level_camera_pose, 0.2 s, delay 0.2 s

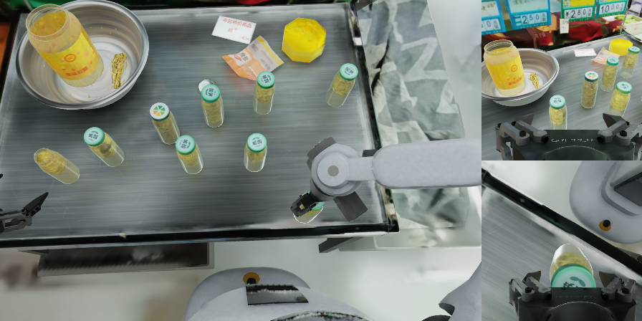R 183 909 210, 0 100 1, -85 1 -53, 87. L -425 671 197, 28 57 77, 93 2 -36, 102. Camera 1015, 0 94 34, 100 0 0
R546727302500600501415501447087 L394668299528557577593502464102

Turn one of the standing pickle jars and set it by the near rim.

R546727302500600500416500446090
